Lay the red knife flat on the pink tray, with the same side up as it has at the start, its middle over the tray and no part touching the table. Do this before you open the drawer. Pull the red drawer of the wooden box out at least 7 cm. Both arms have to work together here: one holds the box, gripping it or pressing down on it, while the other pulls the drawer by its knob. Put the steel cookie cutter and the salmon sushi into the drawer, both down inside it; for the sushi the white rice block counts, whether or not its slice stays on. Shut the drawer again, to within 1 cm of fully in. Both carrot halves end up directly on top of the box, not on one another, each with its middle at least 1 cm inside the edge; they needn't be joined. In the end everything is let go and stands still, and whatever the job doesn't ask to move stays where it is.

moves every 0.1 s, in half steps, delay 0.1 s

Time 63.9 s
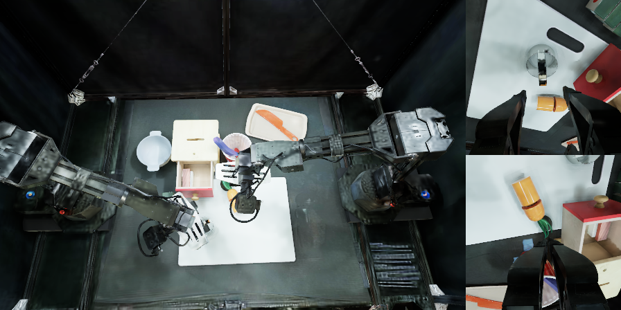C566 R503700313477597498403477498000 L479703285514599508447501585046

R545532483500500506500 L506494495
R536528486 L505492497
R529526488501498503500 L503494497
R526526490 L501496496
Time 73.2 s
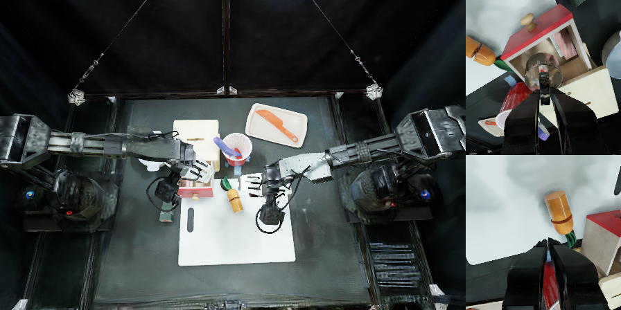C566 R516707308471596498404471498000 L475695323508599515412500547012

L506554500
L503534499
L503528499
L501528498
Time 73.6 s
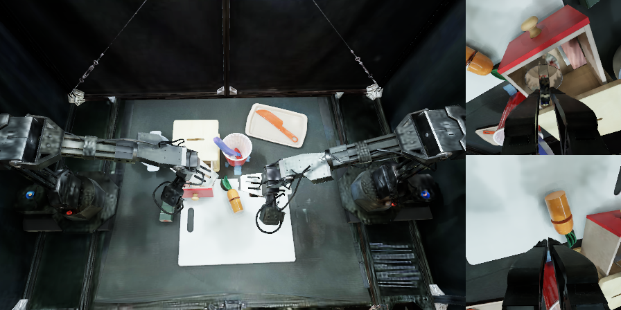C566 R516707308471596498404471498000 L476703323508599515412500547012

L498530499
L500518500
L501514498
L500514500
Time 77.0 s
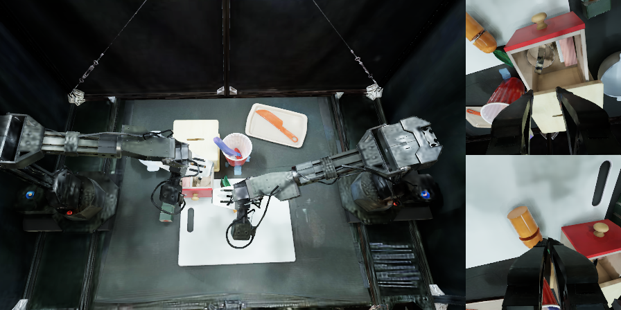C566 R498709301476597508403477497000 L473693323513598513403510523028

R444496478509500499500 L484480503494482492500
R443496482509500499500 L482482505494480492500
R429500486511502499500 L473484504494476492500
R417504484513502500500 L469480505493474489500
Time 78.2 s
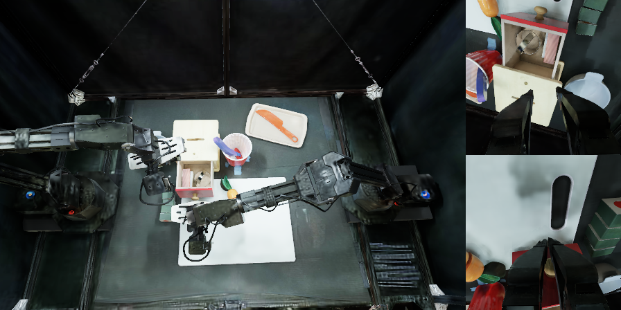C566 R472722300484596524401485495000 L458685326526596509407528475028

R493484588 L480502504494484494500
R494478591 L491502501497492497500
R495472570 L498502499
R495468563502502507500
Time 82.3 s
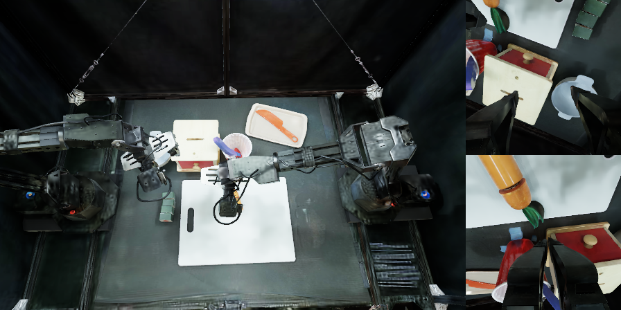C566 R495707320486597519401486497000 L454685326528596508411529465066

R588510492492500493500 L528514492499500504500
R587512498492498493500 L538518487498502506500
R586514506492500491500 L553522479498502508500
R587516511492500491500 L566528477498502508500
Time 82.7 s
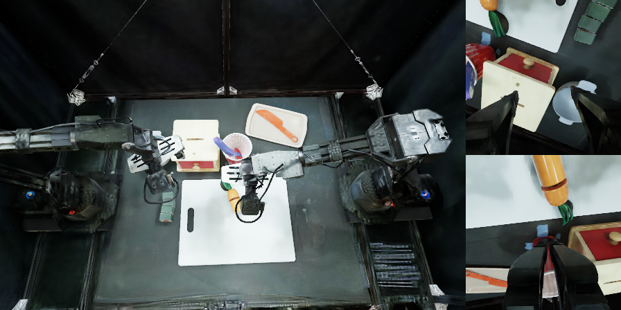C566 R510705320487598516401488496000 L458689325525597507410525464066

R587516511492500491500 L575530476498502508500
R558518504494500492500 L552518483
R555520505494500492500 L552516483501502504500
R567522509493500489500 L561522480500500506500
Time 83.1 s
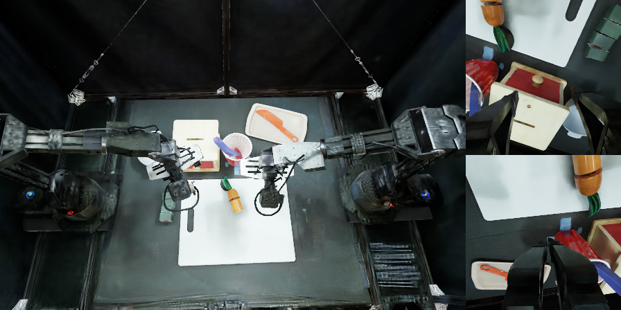C566 R522704323489599513401489497000 L468695322519598505409520464066

R579520515493500489500 L571528474497502510500
R556522509494502492500 L550516480498502506500
R556524507492500491500 L552516481498502506500
R568524509491500489500 L561520480498502506500
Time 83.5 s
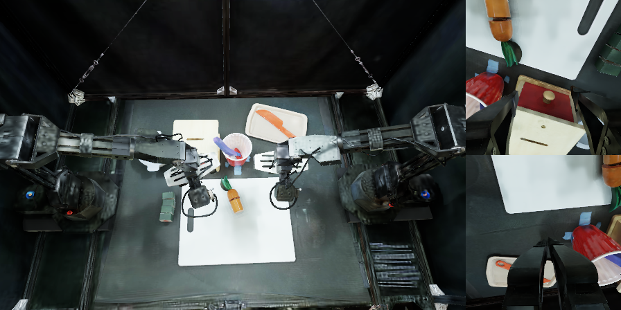C566 R533704327490599511401491497000 L478700319513599504408514464066

R580522513491500489500 L571528474498502508500
R557522506493502489500 L551514478
R560524504493502489500 L552512477496502505500
R570526505491500489500 L560516475496500507500
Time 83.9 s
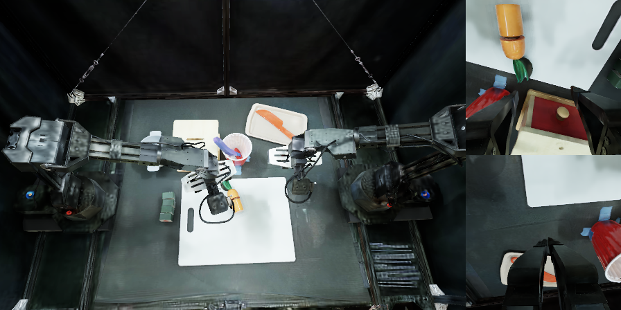C566 R543704330491599508400492497000 L487706315507600503407508464066

R584526512491500489500 L572524472496500507500
R559524506493502489500 L551510478
R556524501491502489500 L539502483499502502500
R561526500492500487500 L534498486
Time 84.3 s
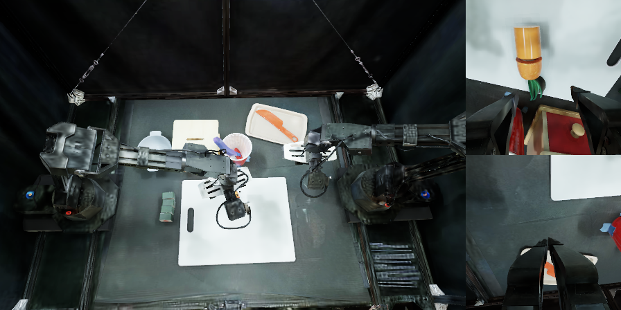C566 R554704333493600506400493497000 L496712312502600500407502463066

R564524504492500487500 L532498485500502500500
R554524501491500489500 L530494486498502499500
R543524497491500489500 L525490489
R535524496491500489500 L515486492
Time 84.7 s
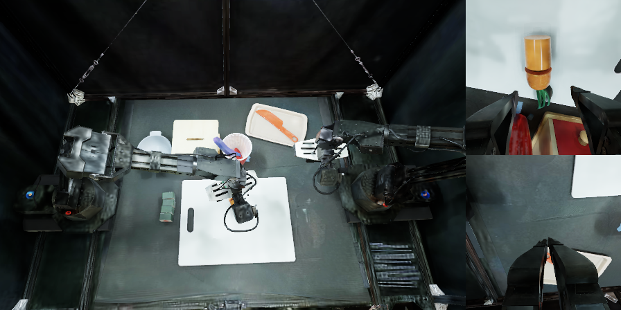C566 R563705335494600505400494497000 L500715311499600500407499463066

R532524493491502489500 L511482493
R528522492493502489500 L508480494
R523520493493500489500 L508482494
R523522493491500489500 L508480494
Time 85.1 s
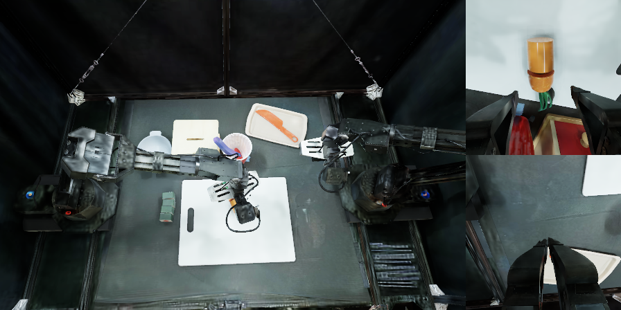C566 R567705336495600504400495498000 L501715311499600500407499463066

R523522493491500489500 L506480494
R523520493492500491500 L506482495
R518520491492500491500 L505484497
R511520491492500491500 L503486499
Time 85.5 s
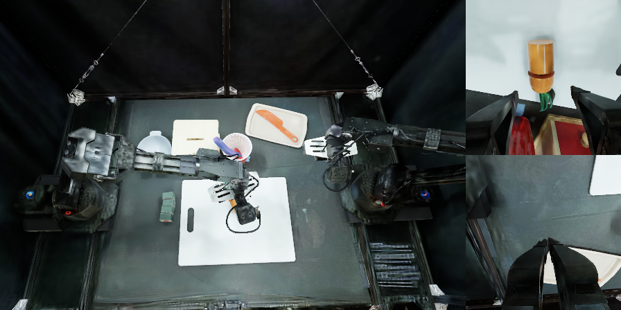C566 R570705337496600503400496497000 L501715310499600500407499464066

R507520490493500489500 L502486501
R507520490493500489500 L502490501
R506520489493500489500
R506520489492500491500
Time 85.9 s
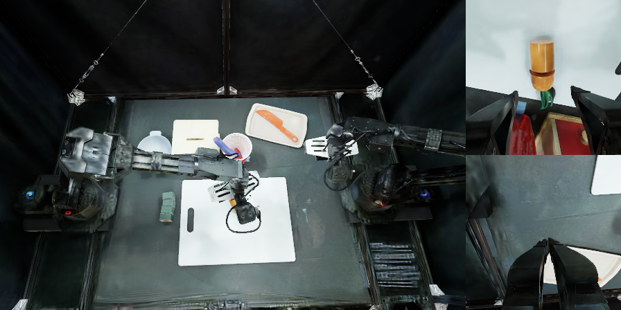C566 R571705337496600503400496497000 L502713310500600500407500464066

R505516491494500492500
R502510494
R501506496
hold
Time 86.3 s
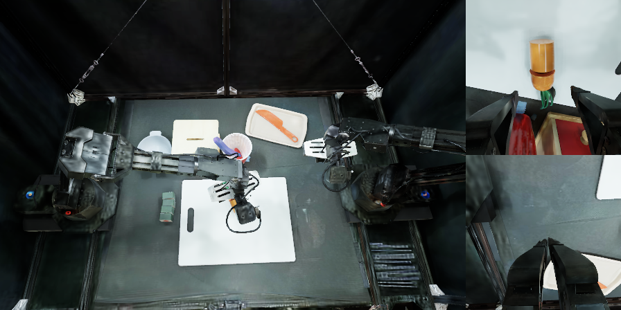C566 R572708336500600500400500498000 L502713310500600500407500464066

hold
hold
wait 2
L500520500500502500500
L502538501500506500500
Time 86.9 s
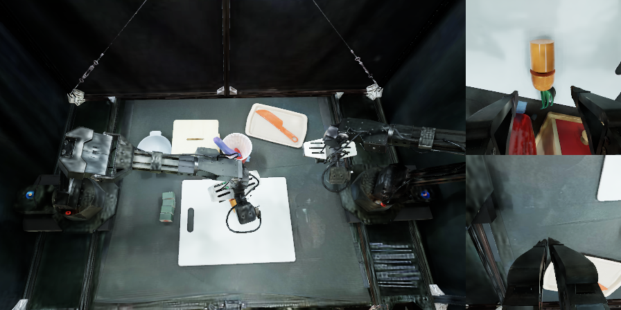C566 R572708336500600500400500498000 L502713310501600499407501464066

L497536501
L491550501500504506500
L487556500499502508500
L487558500499502508500
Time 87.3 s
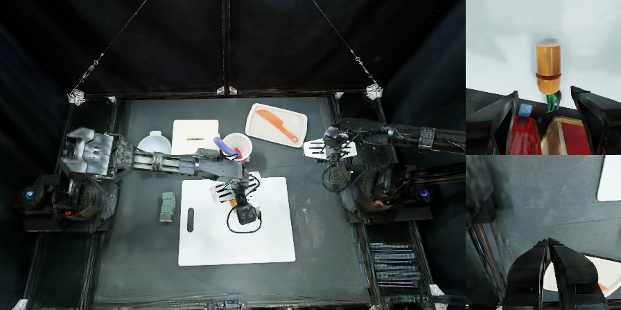C566 R572708336500600500400500498000 L504715310504600500406503466066

L487550502499502508500
L487546502500502506500
L487544502500500506500
L485544501500500506500
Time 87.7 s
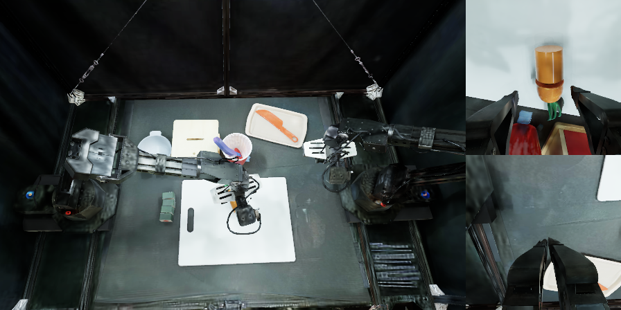C566 R572708336500600500400500498000 L504719310504600499406503467066

L485546501501500509500
L485544501501500509500
L485540501499500508500
L485532501500500506500
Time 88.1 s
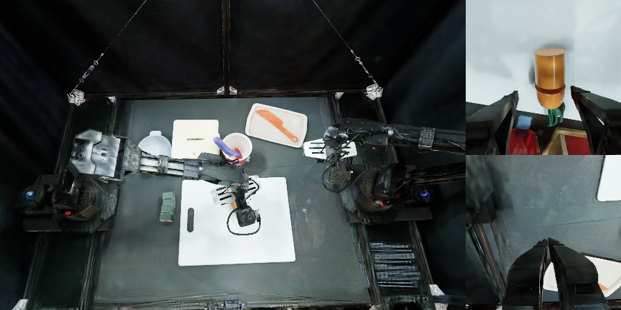C566 R572708336500600500400500498000 L504722310503600499406503467066

L485530501500500506500
L485528501500500506500
L485526501499500508500
L485526501499500508500
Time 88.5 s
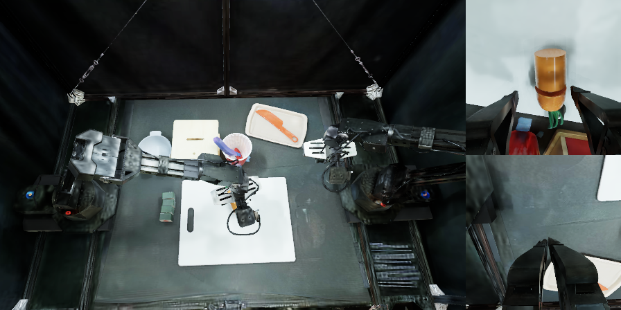C566 R572708336500600500400500498000 L504723310504600499406503467066

L485526501499500508500
L489520503
L491512501
L496506501
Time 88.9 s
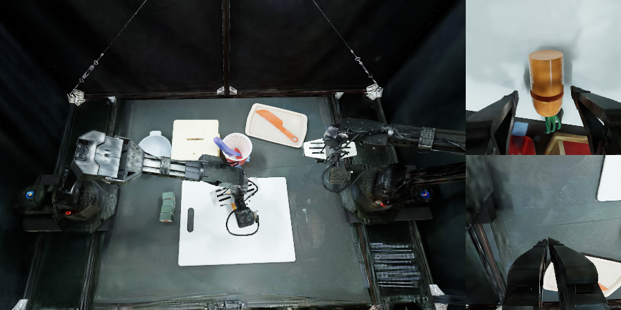C566 R572708336500600500400500498000 L503726310501600499406501467066

hold
hold
hold
hold
L499500502500500500460
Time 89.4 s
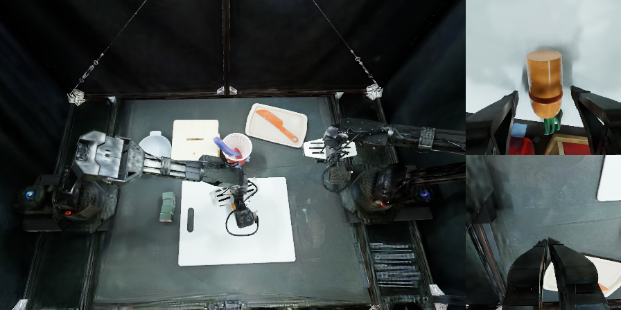C566 R572708336500600500400500498000 L502726310500600499406500467066

L501498503500500500460
L501498503500500500460
L502498501501500498462
L502498501501500498462
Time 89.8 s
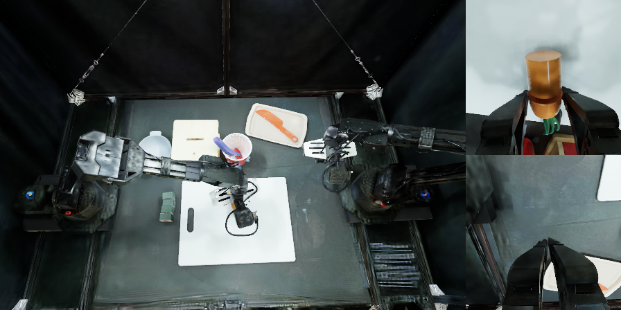C566 R572708336500600500400500498000 L502726310500600499406500467040

L502498501501500498462
L502472501
L502444501
L497402501
L501368504
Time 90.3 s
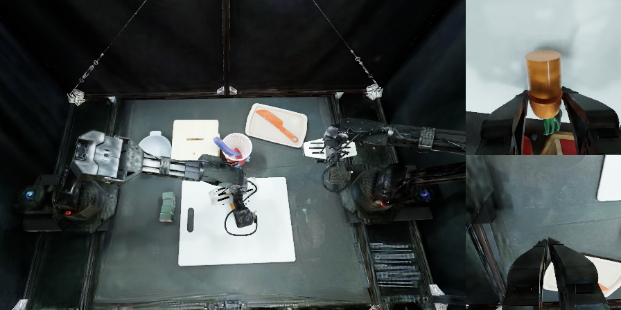C566 R572708336500600500400500498000 L501724310498600499406498467040

L487356508500502494490
L472358514
L450370526
L434382536
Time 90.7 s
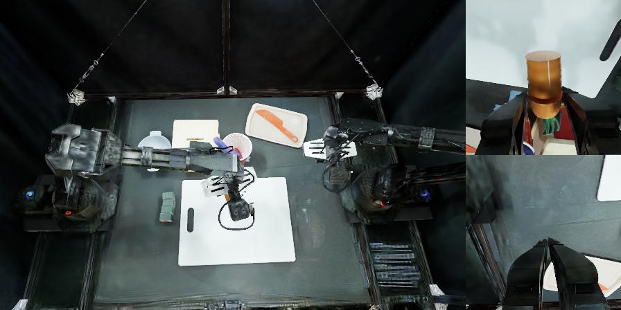C566 R572708336500600500400500498000 L497703311499600499405498468040

L433410546
L437436551500500500490
L443450553
L453460561
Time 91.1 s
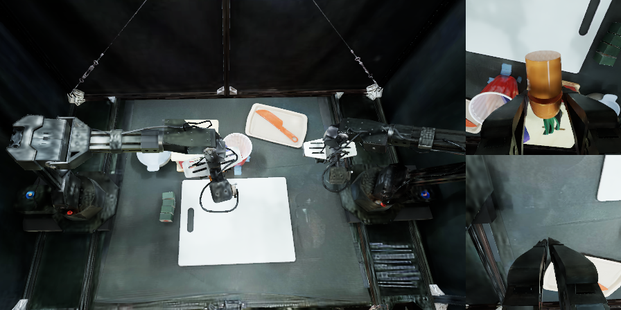C566 R572708336500600500400500498000 L486689320500600499405500468040

L463470570500500500490
L467476578
L477484552
L480490550501500498490
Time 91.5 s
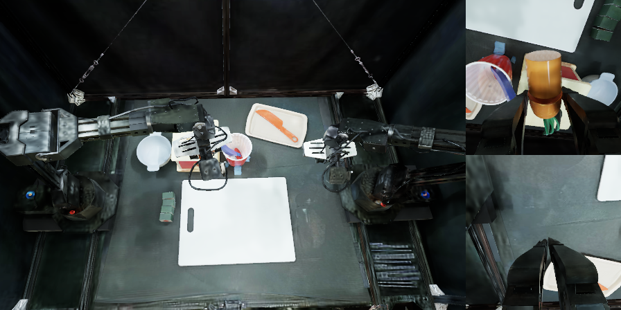C566 R572708336500600500400500498000 L480684332500600499405499469040

L478496556
L471500573
L479500554
L477514545498500499490
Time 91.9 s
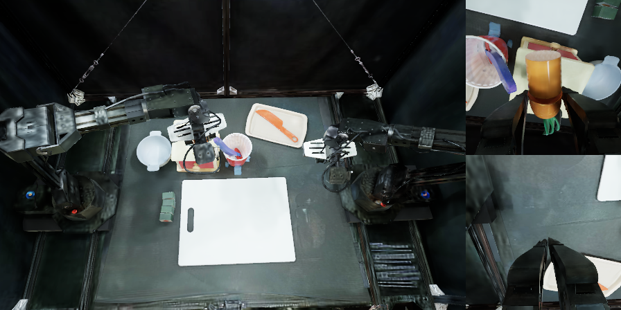C566 R572708336500600500400500498000 L476685342500600500405500469040

L475526545
L469532551
L477520541
L487526521
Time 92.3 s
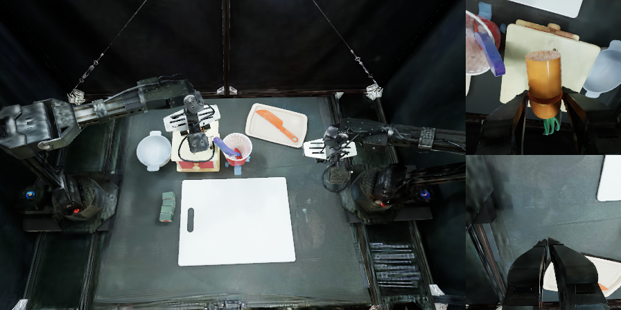C566 R572708336500600500400500498000 L472689351500600499405500470040

L494532506
L495538503
L497534503
L497530503
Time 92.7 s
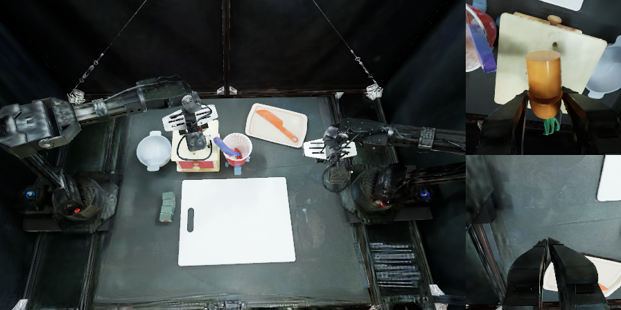C566 R572708336500600500400500498000 L470693353501600500405501470040

L498526499
L498526499
L499526497
L499526497
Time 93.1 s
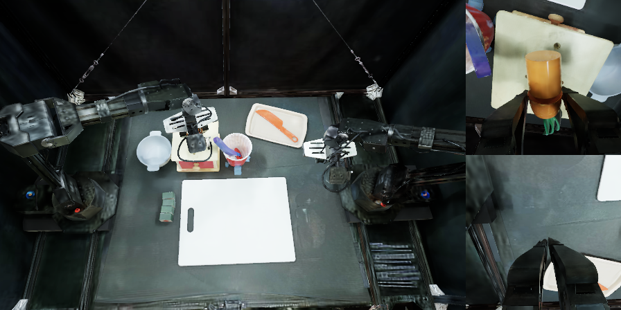C566 R572708336500600500400500498000 L470696353501600500405501470040

L499522497
L499518497
L499512497
L499508497
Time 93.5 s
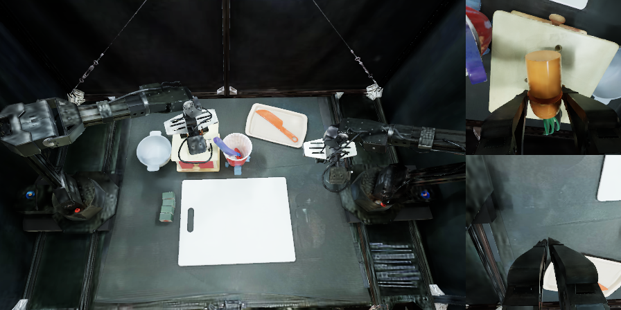C566 R572708336500600500400500498000 L470699353501600500405501470040

L499508497
L499508497
L499508497
L499504497
hold
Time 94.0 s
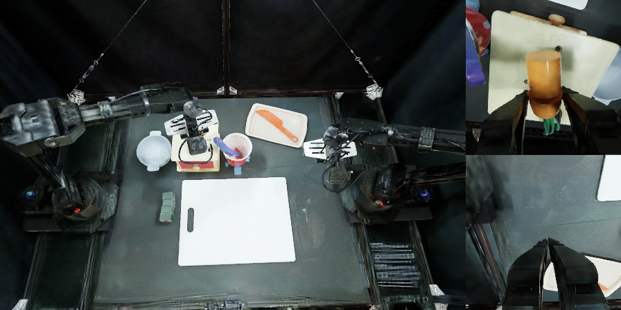C566 R572708336500600500400500498000 L470700353501600499405500470040

hold
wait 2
L500500500500502500525
L500500500500502500525
L500500500500500500522
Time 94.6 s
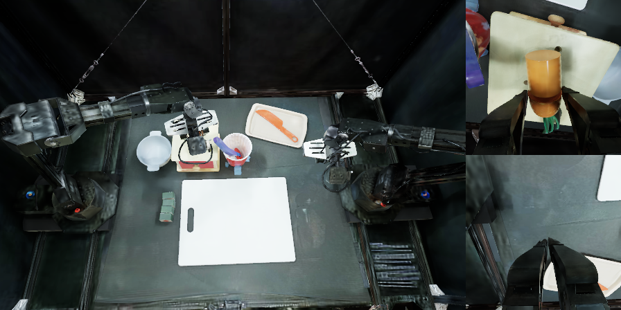C566 R572708336500600500400500498000 L470700353500600499405500470051

hold
hold
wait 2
L500470500
L500438500
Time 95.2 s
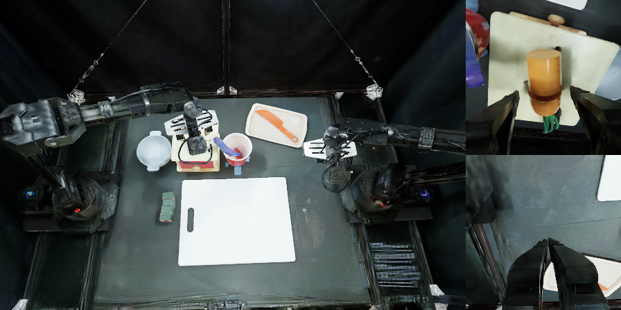C566 R572708336500600500400500498000 L470700353500600499404499470064

L493402496
L484378491504500495500
L462400480504500495500
L446430470504500495500
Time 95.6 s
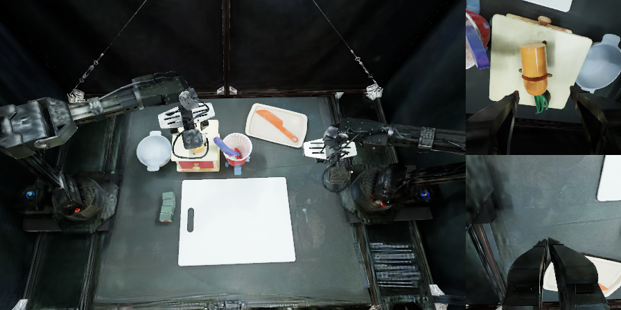C566 R572708336500600500400500498000 L467687351498600498404498471064

L436454463
L450472472
L447488468
L438500464
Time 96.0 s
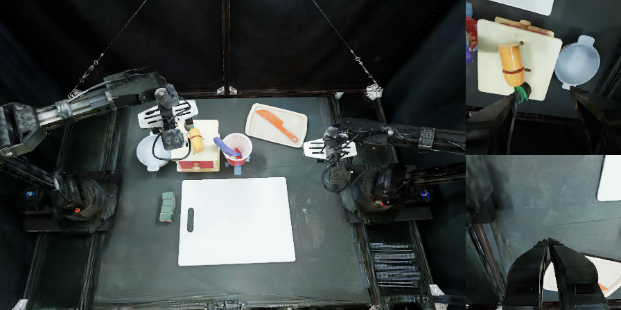C566 R572708336500600500400500498000 L457679346500600499405500470064

L430504457
L449504469
L450510467
L448516467
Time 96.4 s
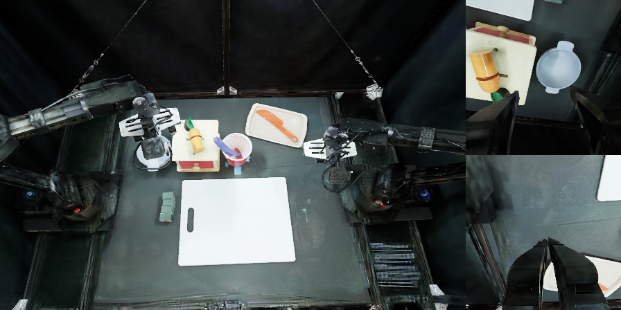C566 R572708336500600500400500498000 L446680340500600499405500470064

L448516467
L456516473
L468512481
L474512483
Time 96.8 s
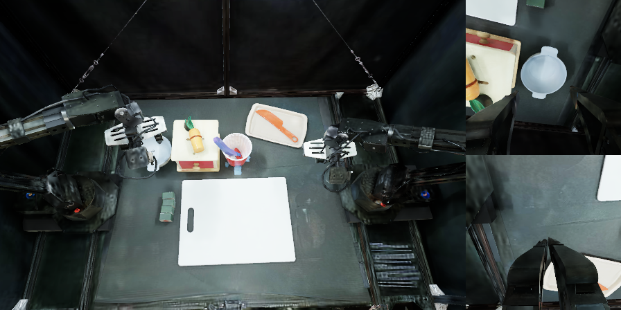C566 R572708336500600500400500498000 L438682336501600499405500470064

L478510484
L481510486
L485508489
L486508491
